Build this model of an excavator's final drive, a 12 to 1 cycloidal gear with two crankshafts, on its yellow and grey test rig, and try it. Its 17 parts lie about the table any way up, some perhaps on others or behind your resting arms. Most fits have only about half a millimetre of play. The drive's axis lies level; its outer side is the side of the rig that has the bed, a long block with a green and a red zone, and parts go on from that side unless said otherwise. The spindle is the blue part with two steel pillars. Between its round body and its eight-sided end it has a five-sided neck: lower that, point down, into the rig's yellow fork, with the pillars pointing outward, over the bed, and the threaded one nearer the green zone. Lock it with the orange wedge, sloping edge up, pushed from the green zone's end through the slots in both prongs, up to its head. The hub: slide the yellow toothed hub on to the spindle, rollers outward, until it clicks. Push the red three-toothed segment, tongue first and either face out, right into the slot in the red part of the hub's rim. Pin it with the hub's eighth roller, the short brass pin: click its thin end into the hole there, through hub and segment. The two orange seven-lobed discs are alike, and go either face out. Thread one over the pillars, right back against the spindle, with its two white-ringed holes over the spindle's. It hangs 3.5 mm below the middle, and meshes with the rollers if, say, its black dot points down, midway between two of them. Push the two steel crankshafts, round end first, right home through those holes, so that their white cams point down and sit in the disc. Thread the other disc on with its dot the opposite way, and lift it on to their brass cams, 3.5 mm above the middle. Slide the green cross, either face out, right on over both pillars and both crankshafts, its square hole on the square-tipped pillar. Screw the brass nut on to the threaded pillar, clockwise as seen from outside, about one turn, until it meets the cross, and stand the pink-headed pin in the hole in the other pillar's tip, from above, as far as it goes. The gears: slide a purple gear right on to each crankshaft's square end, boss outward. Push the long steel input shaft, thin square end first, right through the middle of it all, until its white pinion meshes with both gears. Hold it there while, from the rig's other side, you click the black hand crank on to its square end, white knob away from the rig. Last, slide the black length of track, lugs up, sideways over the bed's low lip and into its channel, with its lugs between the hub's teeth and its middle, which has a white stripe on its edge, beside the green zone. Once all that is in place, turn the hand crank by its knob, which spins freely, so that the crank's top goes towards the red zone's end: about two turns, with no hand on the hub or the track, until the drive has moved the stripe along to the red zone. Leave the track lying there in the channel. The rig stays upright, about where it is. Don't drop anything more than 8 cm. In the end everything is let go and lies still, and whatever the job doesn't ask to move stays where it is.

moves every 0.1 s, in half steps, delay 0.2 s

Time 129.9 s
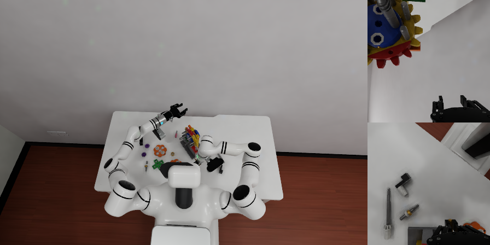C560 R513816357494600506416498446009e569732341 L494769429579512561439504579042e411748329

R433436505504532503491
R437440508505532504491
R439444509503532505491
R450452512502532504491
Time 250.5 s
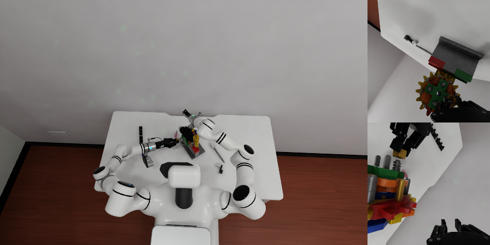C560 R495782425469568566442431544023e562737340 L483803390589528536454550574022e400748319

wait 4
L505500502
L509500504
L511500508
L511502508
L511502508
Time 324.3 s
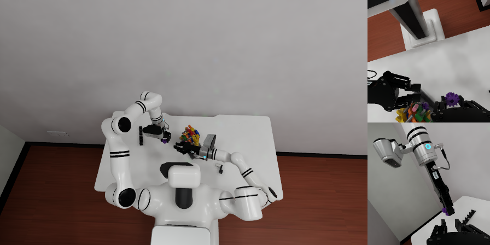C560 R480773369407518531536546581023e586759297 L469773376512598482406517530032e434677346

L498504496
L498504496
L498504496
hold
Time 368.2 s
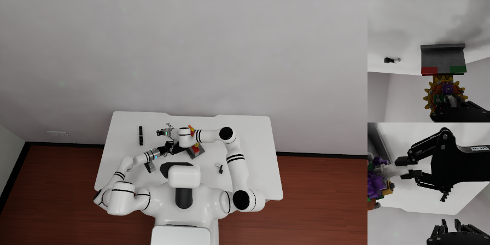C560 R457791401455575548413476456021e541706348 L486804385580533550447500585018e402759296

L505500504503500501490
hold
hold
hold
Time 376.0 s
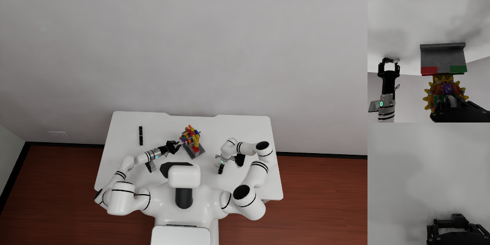C560 R551844358498600495465495406053e583724338 L487804385580533550447499585018e403759296

R500500500500500500460
R500500500500500500460
R500500500500500500460
R500500500500500500460
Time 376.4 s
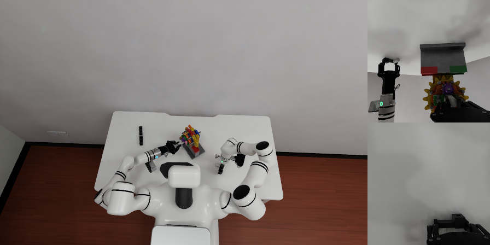C560 R551844358498600495465495407053e583724338 L487804385580533550447499585018e403759296

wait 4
R500490500
R500478500
R501460502
R501446502
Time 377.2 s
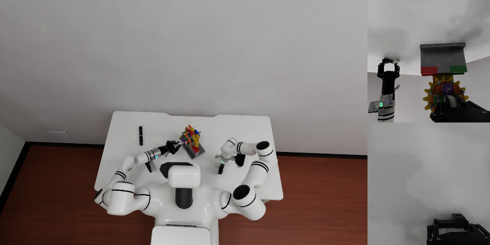C560 R551842357498600495465495406053e584722338 L487804385580533550447499585018e403759296

R502464504
R502488504
hold
hold
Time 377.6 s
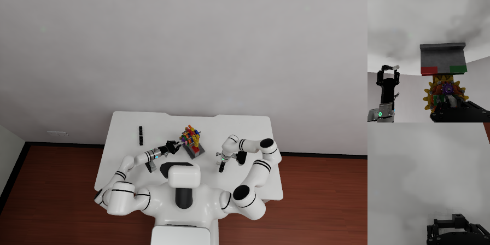C560 R551836358498600495465495406053e585718338 L487804385580533550447499585018e403759296

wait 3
R495492512502514504490
R489486523505530509490
R489484531507536510490
R489486528507536510490
R488484529505534511490
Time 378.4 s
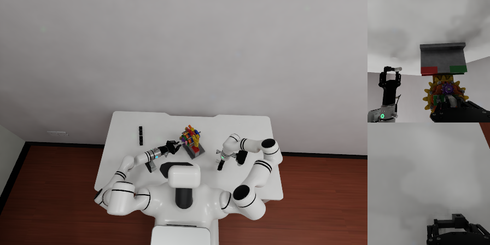C560 R549833361493600499449495414053e587717337 L487804385580533550447499585018e403759296

R492484529505534511490
R491484531507534510490
R490486530507534510490
R489484531507534510490
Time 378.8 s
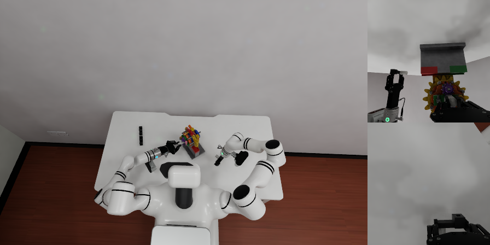C560 R547830367487599505431494428053e590715335 L487804385580533550447499585018e403759296

R490484530507534510490
R491484531505532511490
R490484530505532511490
R490484530505534511490
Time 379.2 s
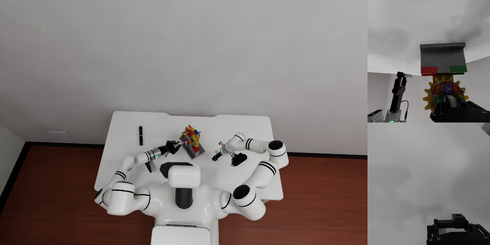C560 R544827373482597513415491448053e592714334 L487804385580533550447499585018e403759296

R490484530505532511490
R491484531505532513490e512510487
R490484530503530514490e512512487
R493486526502532513490
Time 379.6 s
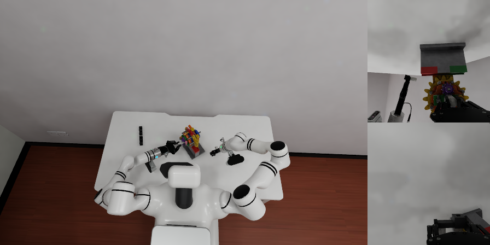C560 R541823380477595522405483473053e593714332 L487804385580533550447499585018e403759296

R490486530503532514490
R489484531504530516490
R490486530502532517490
R489484528502530517490
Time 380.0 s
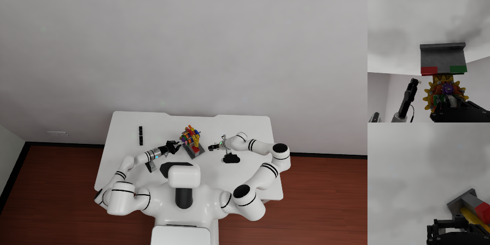C560 R538819385473592529404472497053e595716331 L487804385580533550447499585018e403759296

R489484528502530517490
R489486528502530517490
R488486529500530518490
R487486527501528520490
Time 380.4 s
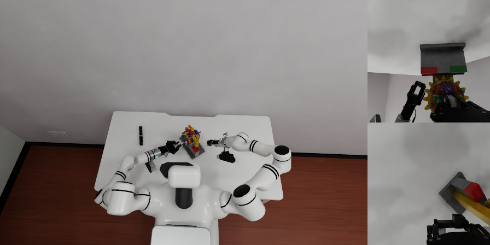C560 R536816392469587537410460519053e596718329 L487804385580533550447499585018e403759296

R488486529501528520490
R491486527499528521490
R488484529499530521490
R489486528501530520490
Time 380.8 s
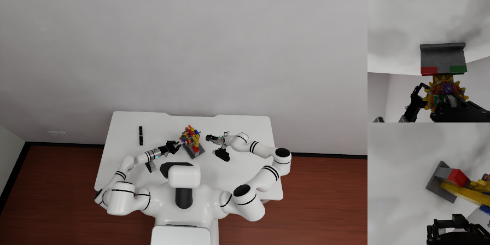C560 R533812397465582544424447537053e597721327 L487804385580533550447499585018e403759296

R489488526501528520490e500538482
R490490525499528521490
R489490523499528521490
R496496513501516511490
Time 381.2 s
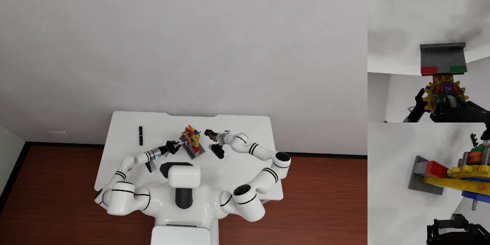C560 R530808404463577552443437553053e597727325 L487804385580533550447499585018e403759296

R491496509500514509490
R490494512499518512490
R488494511501512511490
R491502500500506504490
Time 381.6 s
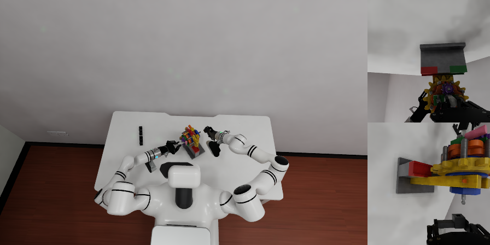C560 R529806407464573558458432560053e596732323 L487804385580533550447499585018e403759296

R491502496
R487502491
R487500493501502502490
R487500493
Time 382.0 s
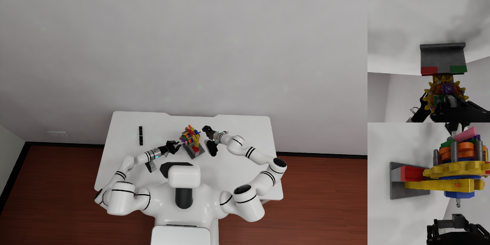C560 R526806407464572559461431561053e595735322 L487804385580533550447499585018e403759296

R493502495
hold
hold
hold
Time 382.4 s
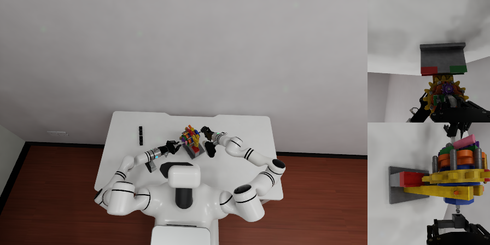C560 R525806406464572559462431561053e594737322 L487804385580533550447499585018e403759296

hold
R497500499
R492500497
R490500494
R490500494
R493500495
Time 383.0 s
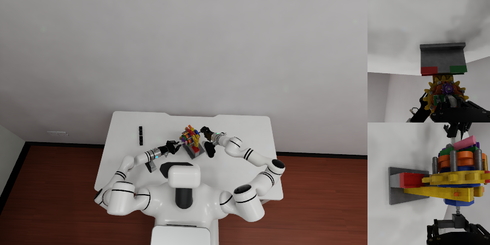C560 R524806405464572559462430561053e594737322 L487804385580533550447499585018e403759296

R491500496
R494500496
hold
hold
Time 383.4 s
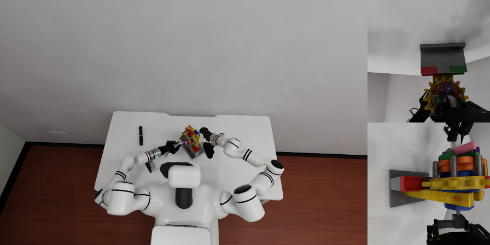C560 R522806405464572559462431561053e593738321 L487804385580533550447499585018e403759296

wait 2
R497500499
R494500496
R490500494
R490500494
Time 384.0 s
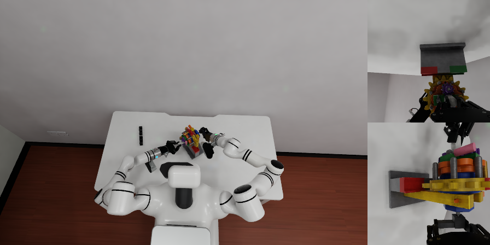C560 R522806404464572559462431561053e593739321 L487804385580533550447499585018e403759296

R493500495
R491500496
R488502495
R487500493
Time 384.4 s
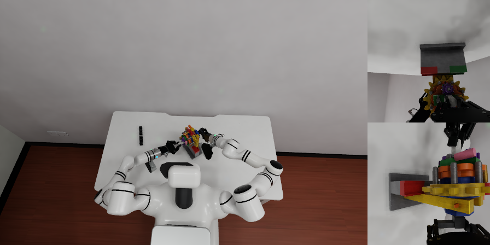C560 R520806403464572559462431561053e592740321 L487804385580533550447499585018e403759296

R491500496
R496500497
hold
hold
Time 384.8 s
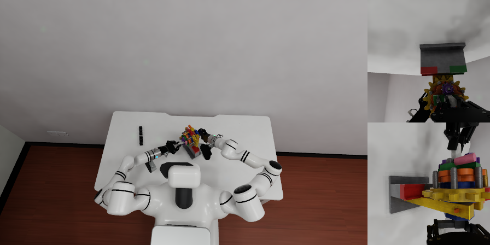C560 R519806402464572559462431561053e591740321 L487804385580533550447499585018e403759296

R500500500
R501502502
hold
hold
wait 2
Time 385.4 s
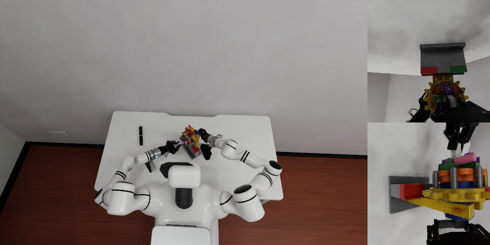C560 R519806403464572559462430561053e591740321 L487804385580533550447499585018e403759296

R501500502502500499514 L500498500500500500514
R501500502502500499510 L500498500500500500514
R500500500500500500508 L500500500500500500512
hold
hold
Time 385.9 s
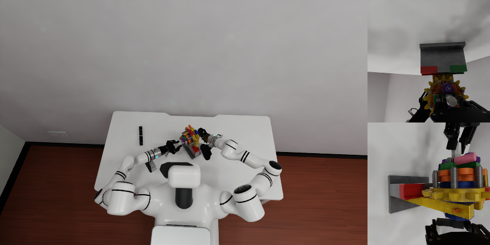C560 R519806403464572560462430561061e591741321 L487804386580533550447499585031e403759296

hold
hold
L496498497
L493496495
R504496498 L489496492
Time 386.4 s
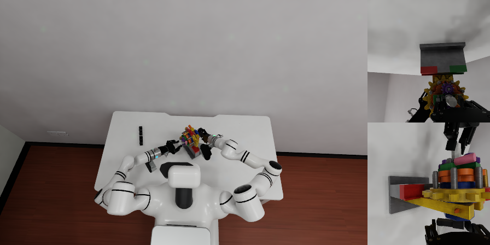C560 R519806403464572559462430561061e591740321 L487804386580533550447499585031e402759296

R504494495 L487498493
R504492491 L482496491
R506492490 L477492489
R508488489 L467490483
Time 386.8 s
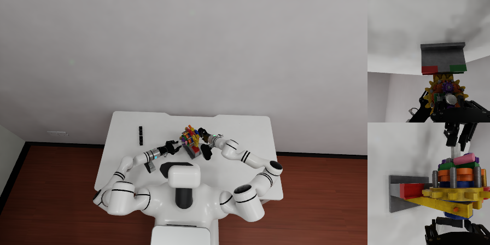C560 R519805402464572560462430560061e592740321 L485803384580533549448499585031e401758294

R507488487 L465488480
R508488489 L467490483
R505494493 L477494489
R507492492 L489498497
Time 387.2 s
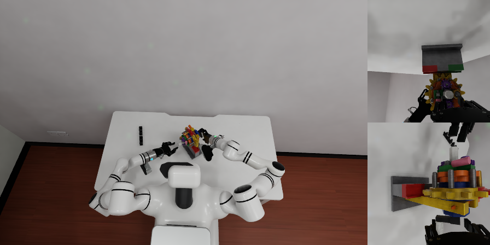C560 R521803400464572560461430560061e594739320 L479800380580533550448499585031e398756291

R505488488 L496500500
R508488489
R506490490
R506490490
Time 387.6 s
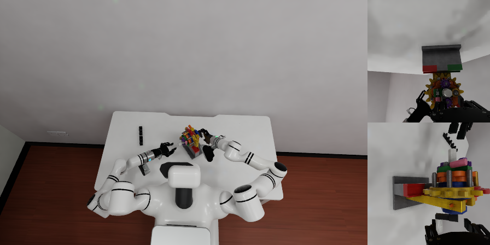C560 R522801398464572560461430560061e596738319 L478800380580533550448499585031e397756290

R506490490
R506492490
R505496493
R503498496
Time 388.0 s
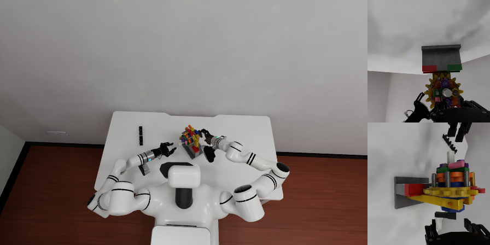C560 R523799396464572560461430560061e597736318 L478800380580533550448499585031e397756290

hold
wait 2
L475512513489488505500
L453526526480476510500
L441532530480476514500
